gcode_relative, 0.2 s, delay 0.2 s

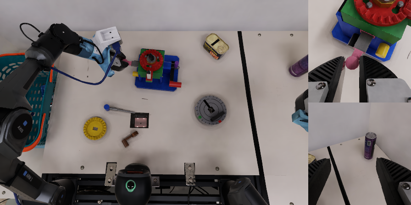R 234 -420 289, 84 -39 -38, -42 -91 1, 68. L 448 97 87, 19 -56 -81, -93 -36 3, 20. Camera 109 -27 685, 29 1 -96, 1 -100 -1

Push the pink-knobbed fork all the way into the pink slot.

T1 G91 G1 X0.0 Y0.0 Z0.0 A0.0 B0.0 C0.0 S69.2
T2 G91 G1 X0.0 Y-5.2 Z-0.4 A0.0 B0.0 C0.0 S0.0
